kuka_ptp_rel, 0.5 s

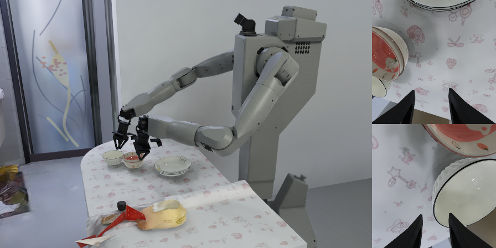R joints -64 -33 89 51 34 30 40, 771 -241 82, 27 17 -95, 49 82 29, 32. L joints 43 24 -58 -79 -51 -32 67, 646 7 134, 18 -26 -95, -21 93 -29, 41. Torso joints -257. Base. Head -14 57. Camera 626 1648 906, -13 -93 -34, -99 14 0

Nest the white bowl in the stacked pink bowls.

R: PTP_REL {A1 0.69, A2 2.24, A3 0.38, A4 -3.38, A5 0.70, A6 0.60, A7 -1.47}
R: GRIP(33.0)
L: GRIP(42.1)
